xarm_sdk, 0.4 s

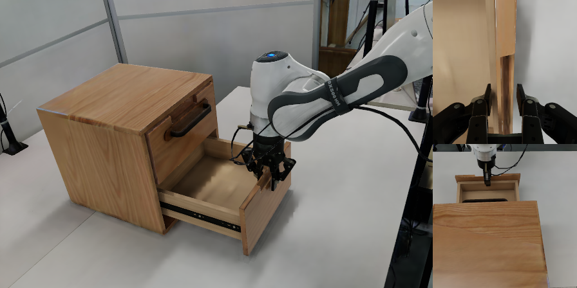R 521 36 127, 5 1 -100, -99 -9 -5, 34. Camera 128 733 765, 52 -67 -53, -82 -56 -9
arm.set_servo_cartesian([520.6, 35.5, 127.3, -176.9, 0.4, -84.8])
arm.set_gripper_position(332)

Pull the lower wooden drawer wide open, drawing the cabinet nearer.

arm.set_servo_cartesian([496.5, 33.8, 127.7, -177.9, 0.2, -84.8])
arm.set_gripper_position(329)
